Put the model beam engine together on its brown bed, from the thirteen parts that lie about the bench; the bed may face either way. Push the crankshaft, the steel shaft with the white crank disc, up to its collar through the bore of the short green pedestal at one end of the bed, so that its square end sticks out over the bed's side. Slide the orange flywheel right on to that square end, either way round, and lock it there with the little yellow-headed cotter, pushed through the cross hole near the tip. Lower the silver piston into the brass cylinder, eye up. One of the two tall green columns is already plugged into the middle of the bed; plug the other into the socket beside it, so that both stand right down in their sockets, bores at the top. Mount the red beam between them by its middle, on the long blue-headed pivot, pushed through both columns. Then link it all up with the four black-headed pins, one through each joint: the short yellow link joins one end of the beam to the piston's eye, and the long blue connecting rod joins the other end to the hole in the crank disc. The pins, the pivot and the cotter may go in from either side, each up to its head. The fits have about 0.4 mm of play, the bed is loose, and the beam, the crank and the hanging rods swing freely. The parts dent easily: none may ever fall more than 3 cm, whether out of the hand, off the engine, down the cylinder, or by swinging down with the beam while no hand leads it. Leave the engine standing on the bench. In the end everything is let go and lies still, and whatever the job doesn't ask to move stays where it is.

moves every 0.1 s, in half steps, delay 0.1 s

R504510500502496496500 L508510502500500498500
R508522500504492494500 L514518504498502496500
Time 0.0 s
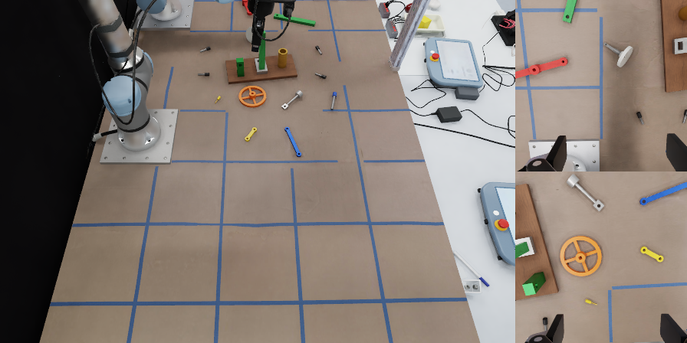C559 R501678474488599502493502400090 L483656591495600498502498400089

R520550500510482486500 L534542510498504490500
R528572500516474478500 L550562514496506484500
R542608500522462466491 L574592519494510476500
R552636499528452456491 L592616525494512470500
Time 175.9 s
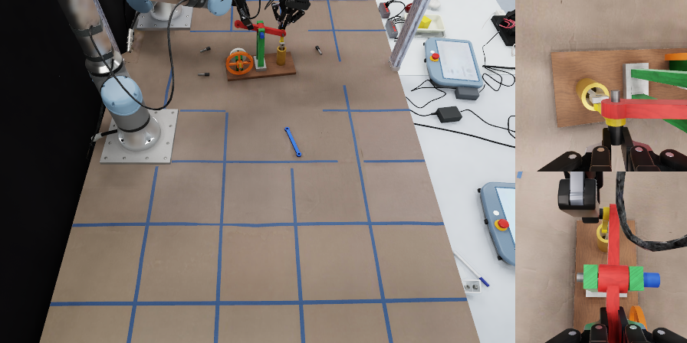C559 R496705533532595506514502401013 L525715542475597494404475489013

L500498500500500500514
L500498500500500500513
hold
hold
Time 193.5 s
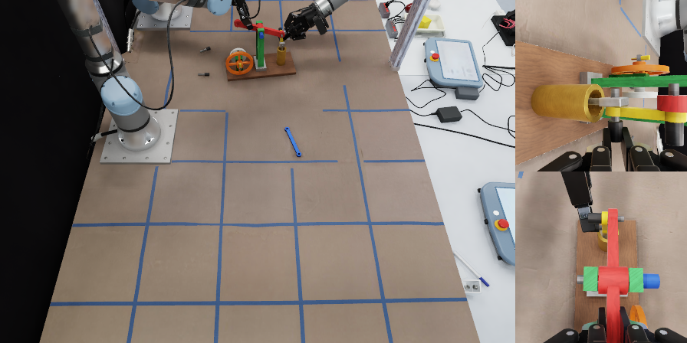C559 R495705533532595507514502401016 L524727543419550470450414492013

L502500492
L502500494
L500500496
hold
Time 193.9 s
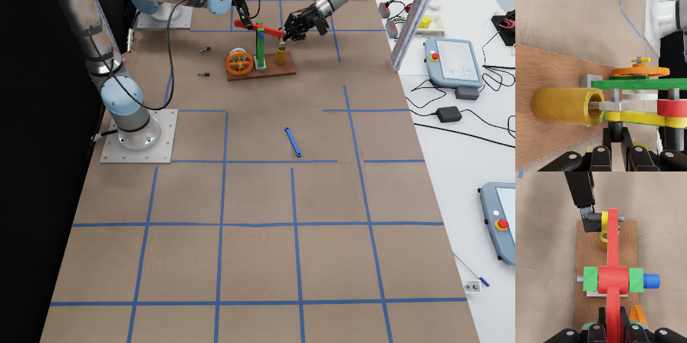C559 R495705533532595507514502401016 L524727542419550470450414492013

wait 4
L500500504
L500500504
L500500506
L500500506
L502498506
L502498504
hold
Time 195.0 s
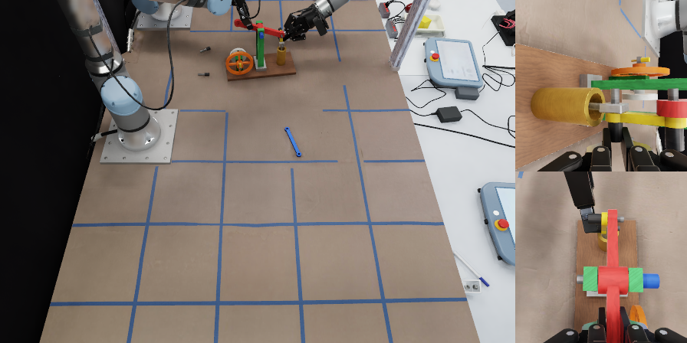C559 R495705533532595507514502401016 L524728543419549469451413492013

hold
L502498502502500500514
L502498500502500500514
L502498500502500500514
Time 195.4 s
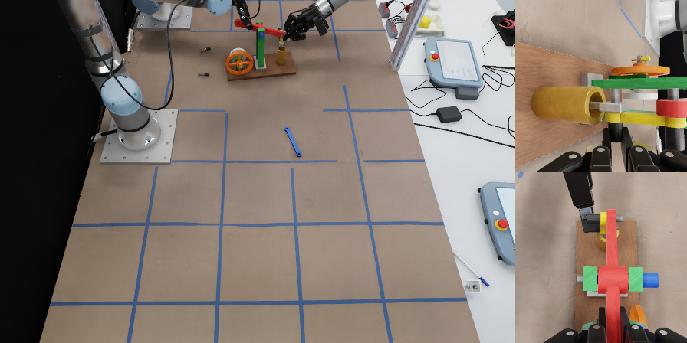C559 R495705533532595507514502401016 L524728543419549470451413492013

L500498500500500500514
R500500500500500500514 L498500498500500500513
R500500500500500500514
R500500500500500500514
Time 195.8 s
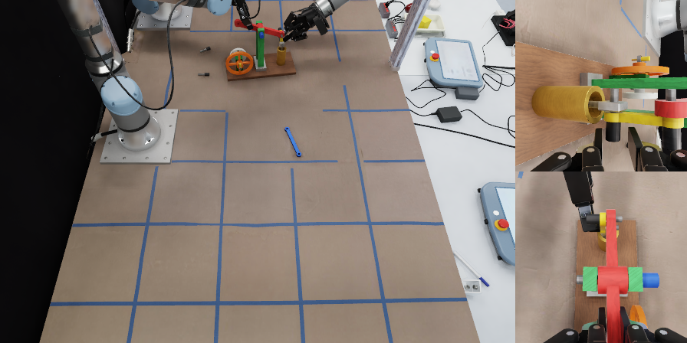C559 R495705533532595507514502401016 L525727543419550470450414491027

R500500500500500500514
hold
hold
hold
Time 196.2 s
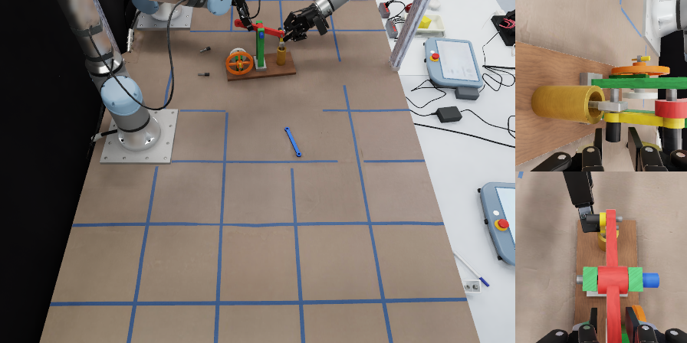C559 R495705533532595507514502401030 L524727543419550470451414491027

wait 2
R498494498 L506496502
R496488498 L512494506
R494474494 L522486510
R492460492498498500500 L530482516
R496444474492488500500 L530480528498504496500
R502432458486480502500 L526476538496506492500
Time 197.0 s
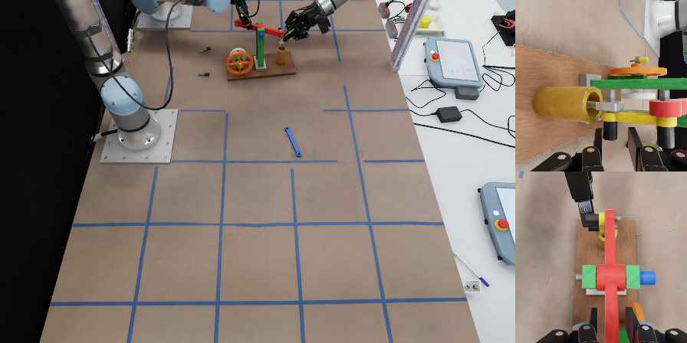C559 R495703532532595506514502401030 L526725543419550470450414491027

R515428426474462504500 L505478552490512484500
R529426400464450504500 L483480562486516476500
R549434368450432508500 L447484575480524464500
R564440341442420511500 L415492581476532456500
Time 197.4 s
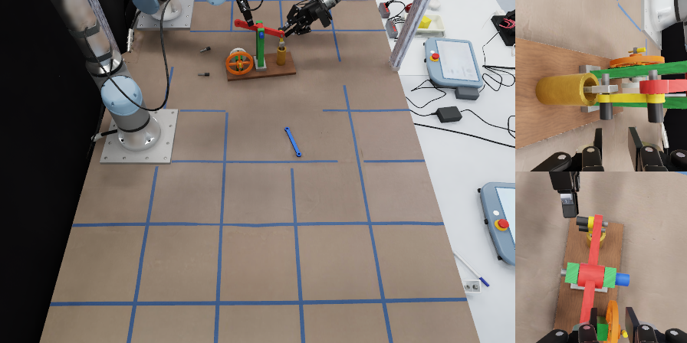C559 R496695524530595501528493404030 L527723549421554471445417497027

R574452323436410515500 L381504579471542448500
R582462311432404519500 L357512575467550442500
R584474307432402525500 L335524560467558436500
R586486305430400529500 L318532548465566430500
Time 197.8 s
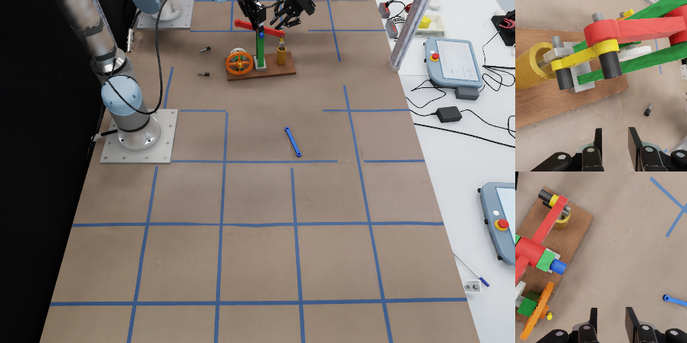C559 R505689504527595487560473425030 L515722558429566476430431516027

R582508313434406533500 L306540530467574428506
R580528319438410535500 L298548516467580424506
R572560335444418537500 L294554510471584424507
R567588349450426536500 L294560504473586426507
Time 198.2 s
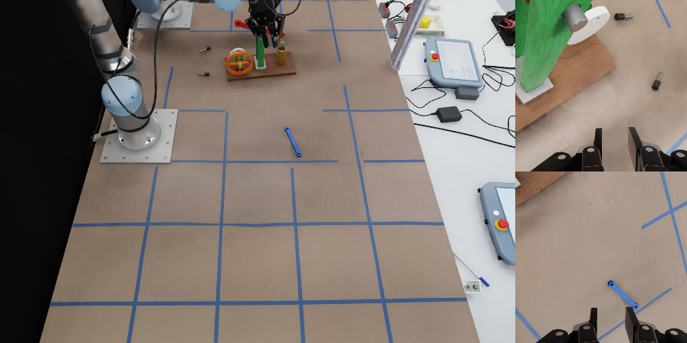C559 R515689482524593470587466464030 L492727562446582484422458547029

R557624367456436534500 L300566504479586430500
R551652381460444532500 L306568504483584432500
R545672394464450532505 L330566504489576442500
R541686400466454530505 L350562503493568448500
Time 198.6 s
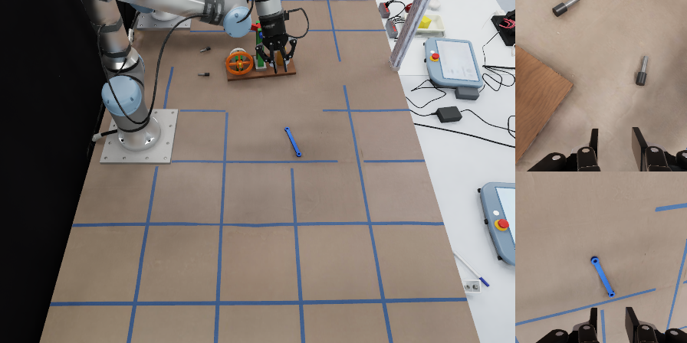C559 R523702465521589459597476496030 L468734562468594491436486576034

R537688406470456530505 L384550503496552460500
R535686410470458528505 L412540505498540470500
R531668420474464526500 L444526505500526482500
R527650428478468522500 L468516502500516490500
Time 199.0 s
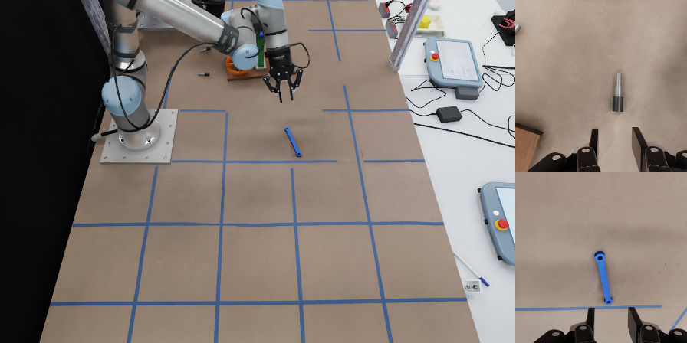C559 R528724454518585451598489517035 L453740562484599494455498589034

R521618444482476518500 L484510502500508494500
R516590456486482514500 L492506502
R510560472490488508500 L496504502
R504536484494492506500
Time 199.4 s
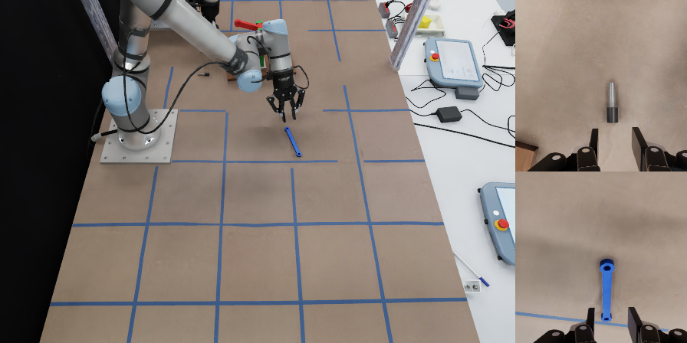C559 R531739446517583447596498529035 L450742562487599494459500591034

R502520490
R500510496
R500506498
R500504498
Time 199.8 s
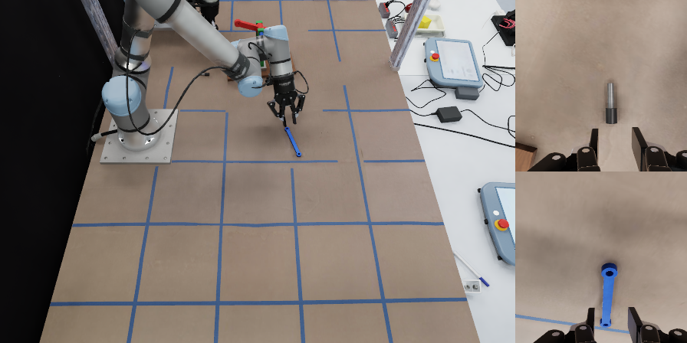C559 R531742445517582446595500531035 L449742562488599494459500591034

hold
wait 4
R500504498 L500504500
R500510496 L500510498
R502520490 L500522498
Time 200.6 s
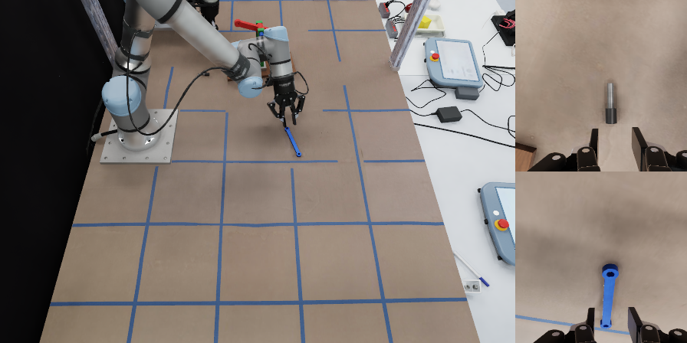C559 R531743444517582445595501531035 L449742562488599495459500591034

R504530486 L498534496
R506540482 L496546496
R508546480 L494554496
R506546480 L494554498
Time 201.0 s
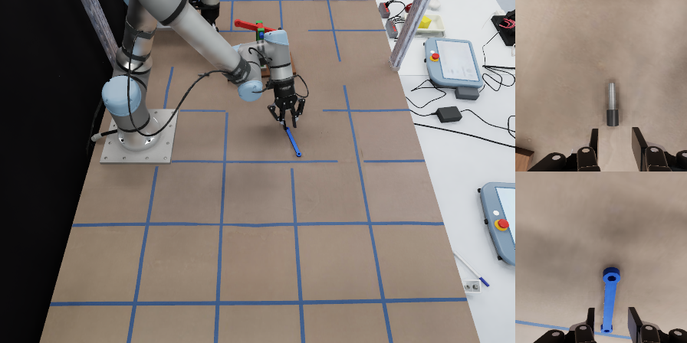C559 R532746443517582445595501531035 L449746562488599495459500591034

R506542482 L494550498
R504534486 L494540498
R504526488 L494530498
R504518492500500498466 L496520498500500500466
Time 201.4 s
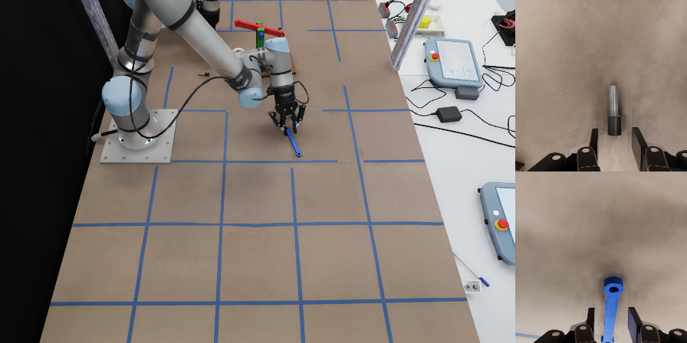C559 R532751441517582445595501531035 L449752562488599495459500591034

R502512496500500498466 L496512498500500500466
R502506498500500498466 L498508500500500500466
L498504500
R500502500500500500480 L498502500500500500475
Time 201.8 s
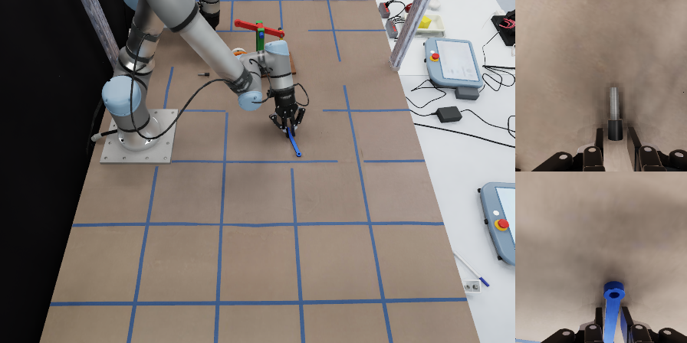C559 R533753440518582445595500531016 L449753562488599495459500591019

R500500500500500500489 L498502500500500500487
R500500500500500500489 L498502500500500500487
R500500500500500500489 L498502500500500500487
hold
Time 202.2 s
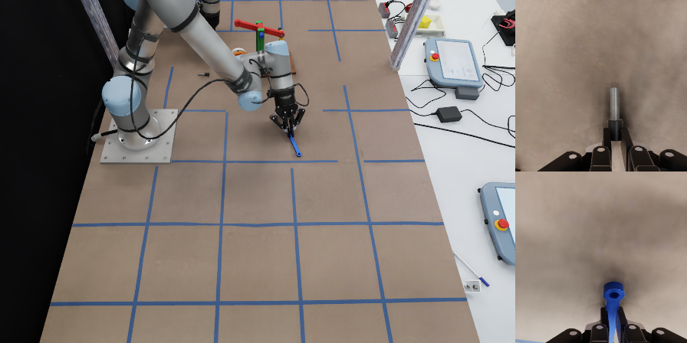C559 R533753440518582445595500531011 L449753562488599494459500591013

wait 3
R500494500 L498494500
R500488500 L498488500
R496466504502500502490 L500470498500496502490
R496446506504500502490 L502454496500492500490
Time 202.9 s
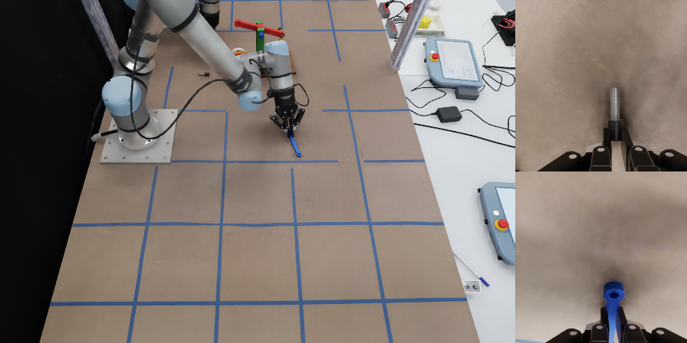C559 R533753440518582445595500531011 L448753562488599495459500591013

R488412518510500502490 L512424492500478500490
R484386528516502502490 L516402488500466498490
R470356544524502502490 L526376480498446498490
R461336558530502502490 L534356476496430498490
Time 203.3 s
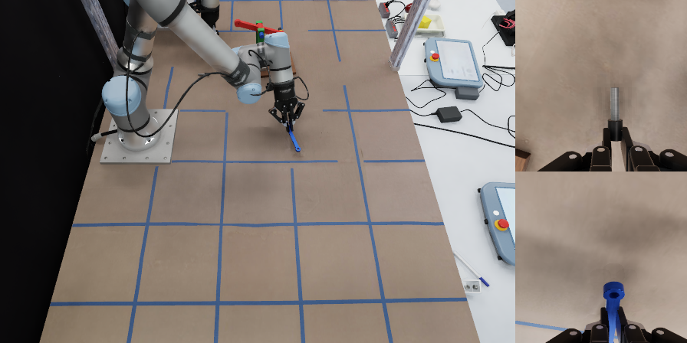C559 R531744442516584448595501531011 L449746561488599494452500588013

R451318570536502504490 L544340470494410498490
R443306579542504504490 L550328466492396498490
R439300585544504506490 L554320463492388500490
R435296589546504506490 L556316461490382502490
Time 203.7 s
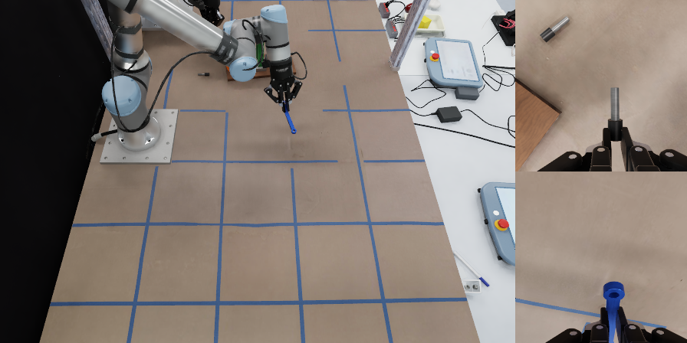C559 R526724449514591461595498530011 L454728557492599489425502566013

R429308597550504508490 L556320459488384504490
R423318603554504507490 L554324457488386506490
R413348619560504509490 L550346456488400506490
R403372631568506511490 L544364454488412506490
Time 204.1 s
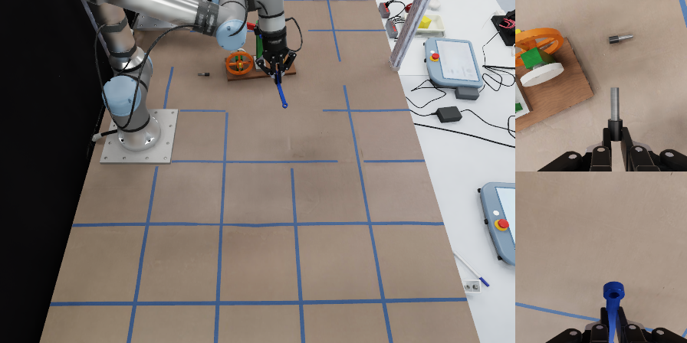C559 R518701461511597480596495528011 L461707552498598482403502523013

R391408649576506513490 L534394456490434504490
R382434665584506517490 L526420458492450504490
R374464675588508519490 L518448466494468502490
R368488681590508521490 L512468472496482502490
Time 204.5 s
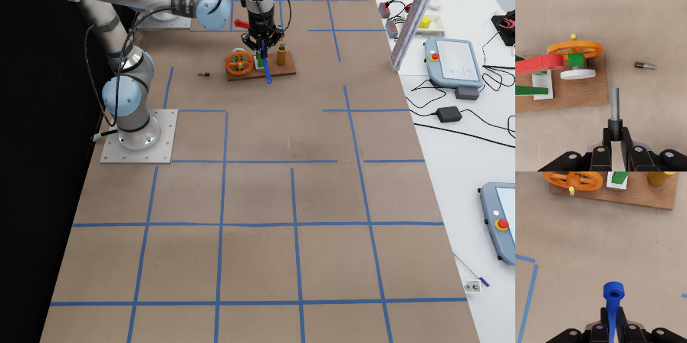C559 R505690478505599510597493524011 L466693547502598478400501492013

R368512681590508523490 L506482480498490500490
R370530679590506523490 L502490488
R374550673586506523490 L502494492
R380564669584504523490 L502496496
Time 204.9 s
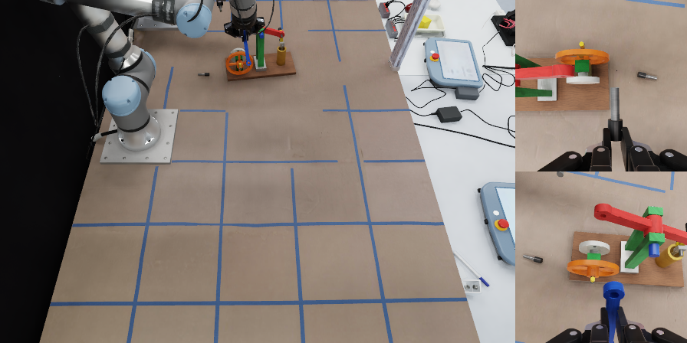C559 R489691500496589546598495518011 L467691544503597477401500486013

R392566655574504521490 L502496498
R403564643566504519490
R423552621550502516490
R439540601538502512490
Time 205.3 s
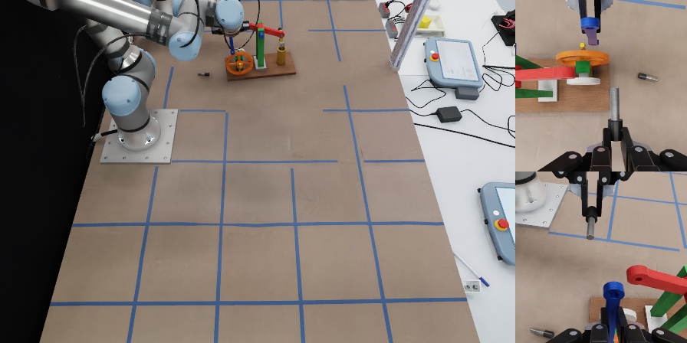C559 R476699519490569572599498515011 L467690544503597477401500486013

R459526572524502508490
R475516552514500504490
R484508532508500502490
R492504518
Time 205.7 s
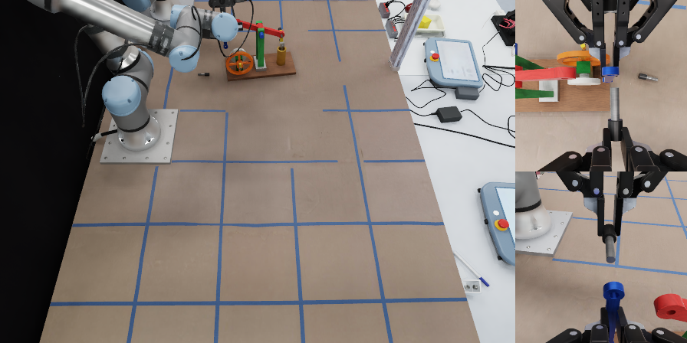C559 R470703529488559580599500514011 L467690544504597477401500486013

R496500510
R498500506
hold
hold
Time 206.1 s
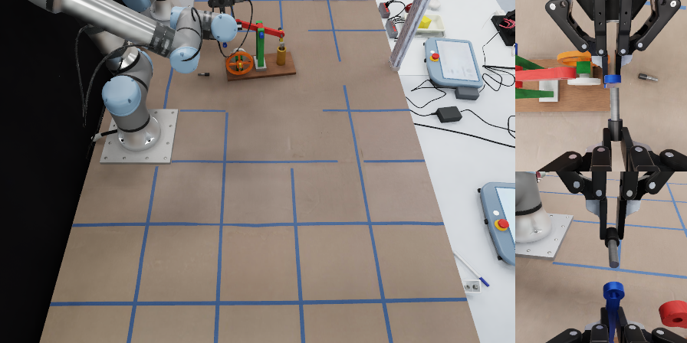C559 R470703530488558581599500514011 L467690544504597477401500486013

hold
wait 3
L500508500494500500490
L500516500488500498490
L500530496476500496490
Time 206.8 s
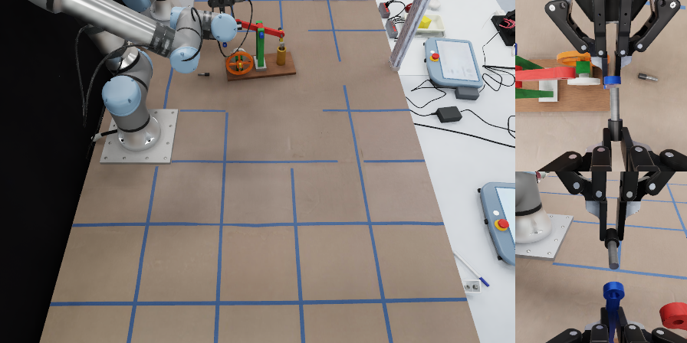C559 R470703531488558581599500515011 L467690544504597477401500486013

L502542494466500494490
L502542494466500494490
L502540494468500496490
L502528492478500496490
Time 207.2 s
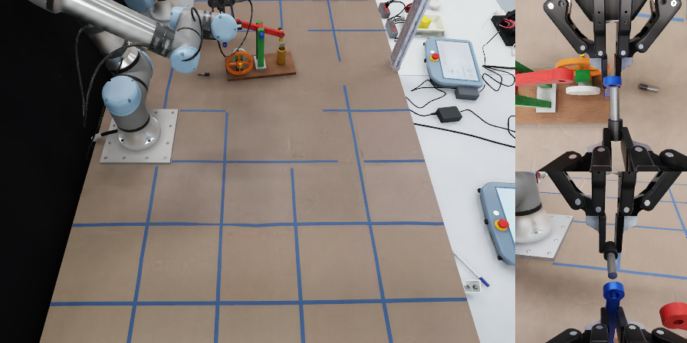C559 R470703531488558581599500515011 L467694544505594466401500486013

L502518490486500498490
L502510492492500498490
L502506494
L502506496
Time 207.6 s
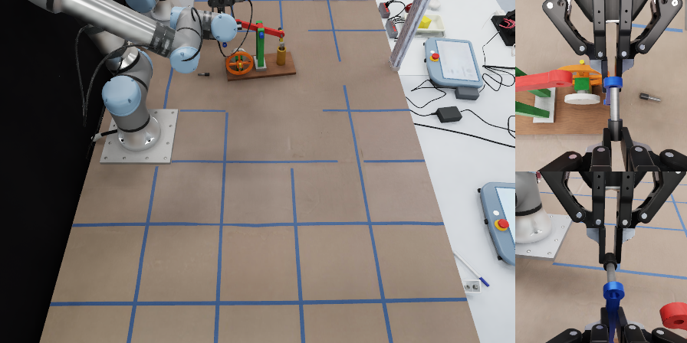C559 R470703531488558581599500515011 L467697543506591459401500486013

L502506496
L502506496
L502506496
L500498498512500502490
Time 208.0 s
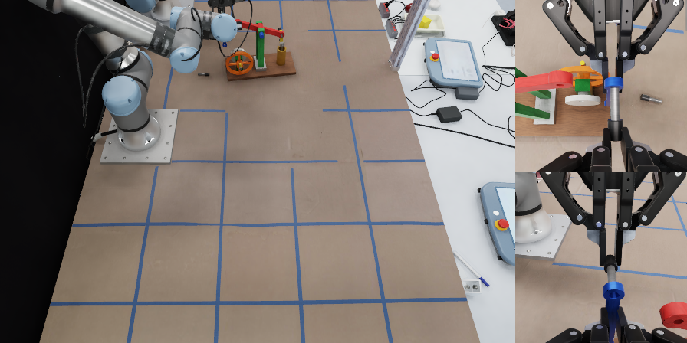C559 R470703531488558581599500515011 L467698542506591458401501486013

L500492498524500504490
L500484498540500506490
L500476498554500507490
L500480498546500508490
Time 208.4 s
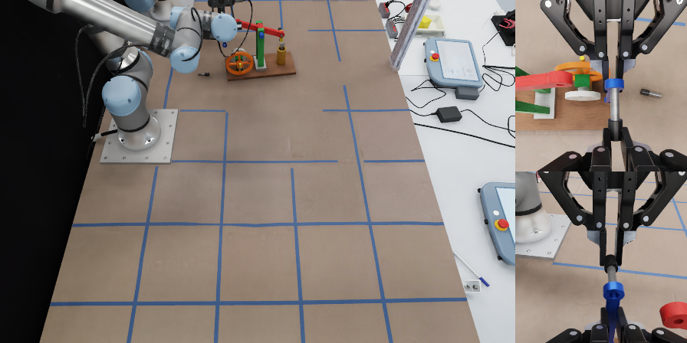C559 R470703531488558581599500515011 L467697542505594466401500486013

L500484498534500506490
L500490498520500502490
L500494498510500502490
hold
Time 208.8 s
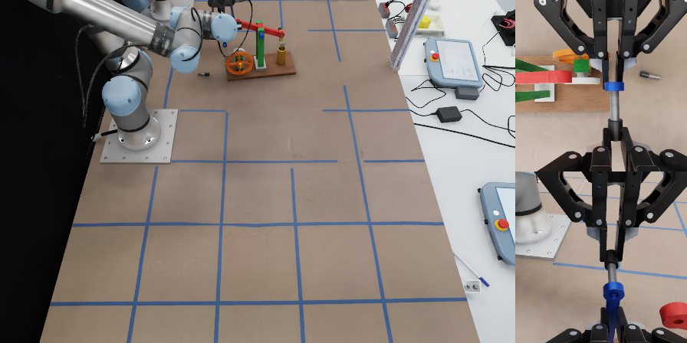C559 R470703531488558581599500515011 L467695542503598482401500486013

hold
hold
hold
hold
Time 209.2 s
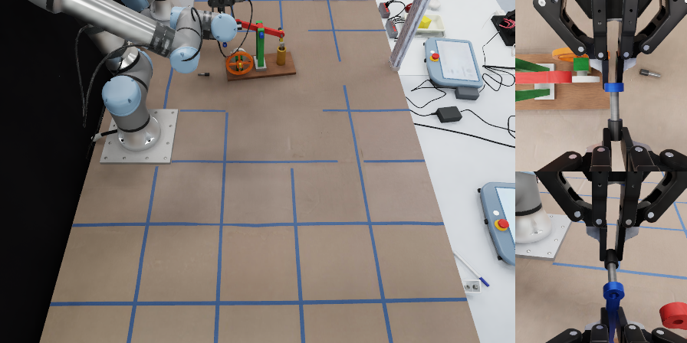C559 R470703531488558581599500515011 L467695542502599483401500486013

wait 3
R500500500496500500490
R498498504
R498498506492500498490
R498498512494500498490
R498498516
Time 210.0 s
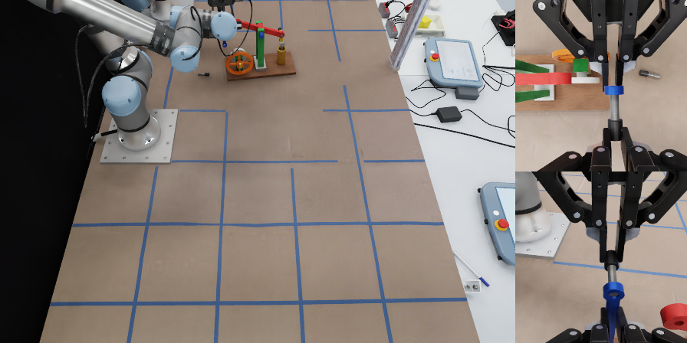C559 R469703531488559580599500515011 L467695542502599483401500486013

R498500516
R498500514
R498500510
R498500506
